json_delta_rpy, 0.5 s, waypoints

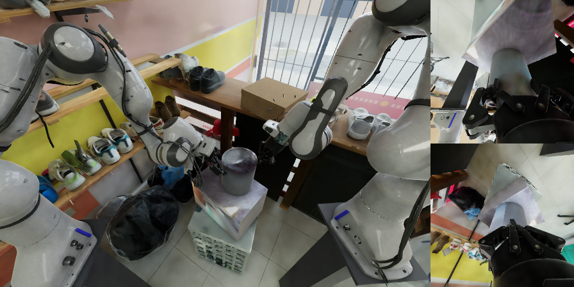R 325 -223 -39, 6 39 -92, -99 -9 -11, 0. L 318 -57 -50, 3 -58 -81, 100 6 0, 88. Camera -235 0 624, 73 -3 -69, -6 -100 -2

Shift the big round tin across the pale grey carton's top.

{"right": {"position": {"x": 3.8, "y": 10.9, "z": 1.1}, "rotation": {"roll": 0.3, "pitch": 0.1, "yaw": -1.0}}, "left": {"position": {"x": 0.7, "y": -9.6, "z": -3.6}, "rotation": {"roll": -0.2, "pitch": 0.0, "yaw": 0.0}, "grip": 1.00}}
